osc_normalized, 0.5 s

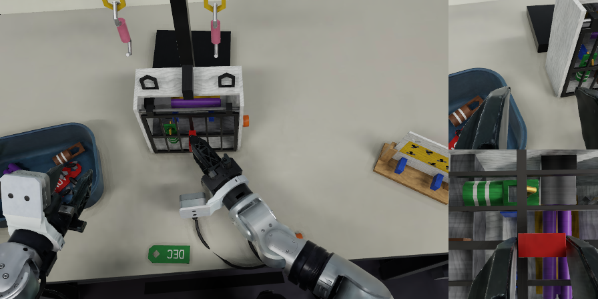R 360 36 81, 84 54 -1, 2 0 100, 27. L 277 202 183, 90 -24 -36, -25 -97 1, 37. Camera 64 3 709, 41 -2 -91, -6 -100 0

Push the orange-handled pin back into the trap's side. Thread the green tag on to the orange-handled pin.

[-0.149, -0.099, -0.001, 0.002, 0.024, 0.005, 0.06, -0.107, -0.116, -0.156, 0.205, 0.162, -0.392, -0.19]
